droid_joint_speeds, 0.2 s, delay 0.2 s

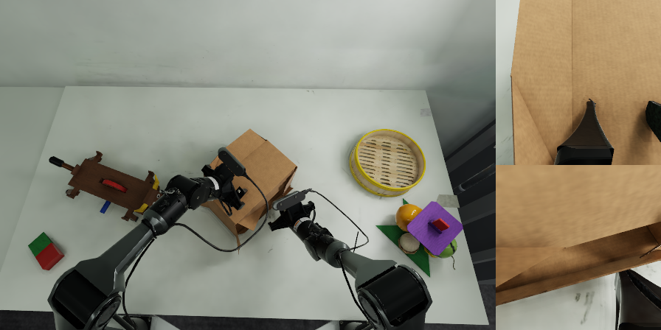R joints 29 103 -36 -1 -21 1, 354 -103 34, 66 36 -66, 48 -88 0, 0. L joints -32 98 -77 -12 38 23, 370 30 157, 40 -42 -82, -74 -68 -1, 54. Camera 62 -21 943, 42 2 -91, 2 -100 -2

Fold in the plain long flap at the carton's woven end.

[-0.06, -0.43, 0.33, -0.19, 0.09, 0.13, 1.00, 0.00, 0.00, 0.00, 0.00, 0.00, 0.00, 0.46]
